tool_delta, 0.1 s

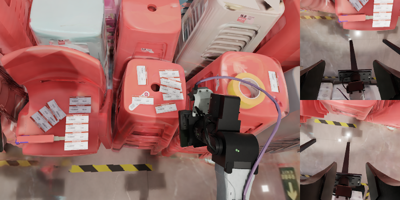R 232 645 152, -7 89 45, 99 -1 17, 54. L -322 629 112, -1 89 45, 100 -2 6, 87. Camera 975, 15 92 36, 99 -17 0

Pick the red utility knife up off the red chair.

R505470506506509494500
